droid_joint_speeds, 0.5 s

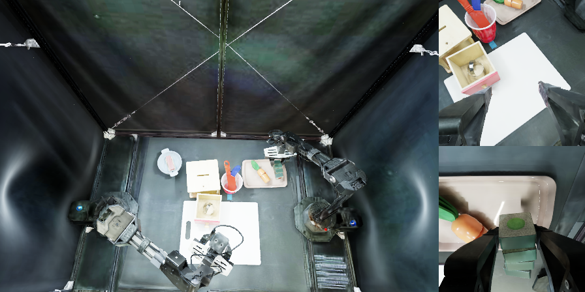R joints -59 6 26 6 66 24, 253 -294 60, -18 -1 -98, 7 -100 0, 36. L joints -32 27 -39 46 99 -84, -130 -12 282, 61 -36 -70, -51 -86 -1, 56. Camera -214 10 1241, 43 -1 -90, 2 -100 2

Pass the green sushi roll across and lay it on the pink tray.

[0.01, 0.04, 0.05, 0.00, -0.09, 0.00, 1.00, 0.00, 0.00, 0.00, 0.00, 0.00, 0.00, 0.11]
